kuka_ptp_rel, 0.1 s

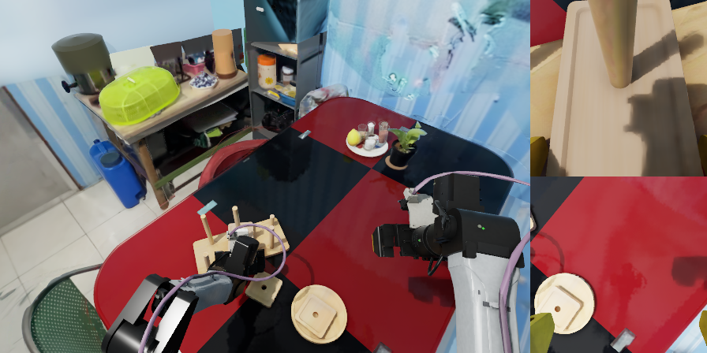R joints -13 77 97 -83 -7 -11, 273 -275 299, 46 2 -89, -1 -100 -2, 94. L joints -25 98 42 9 -22 -21, 384 117 40, 72 7 -69, 8 -100 -1, 94. Camera -49 4 852, 69 4 -72, 2 -100 -3

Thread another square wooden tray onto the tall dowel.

L: PTP_REL {A1 0.07, A2 -0.08, A3 -0.05, A4 0.01, A5 0.07, A6 0.07}
L: GRIP(94.4)
